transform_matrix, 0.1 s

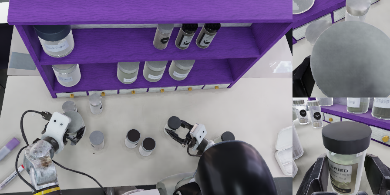R 243 -23 54, 67 73 -16, 74 -68 0, 40. L 264 297 93, 69 -44 -58, -54 -84 1, 70. Camera 13 201 859, 38 -17 -91, -12 -98 13
right matrix: 0.109 0.737 0.667 0.243 0.121 -0.676 0.727 -0.023 0.987 0.001 -0.163 0.054; gripper: 0.040
left matrix: 0.491 -0.536 0.687 0.264 -0.307 -0.844 -0.440 0.297 0.816 0.005 -0.579 0.093; gripper: 0.070

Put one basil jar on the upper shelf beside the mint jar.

right matrix: 0.100 0.733 0.673 0.255 0.106 -0.680 0.725 -0.018 0.989 -0.001 -0.146 0.083; gripper: 0.000
left matrix: 0.490 -0.535 0.688 0.264 -0.307 -0.845 -0.439 0.297 0.816 0.004 -0.578 0.093; gripper: 0.065
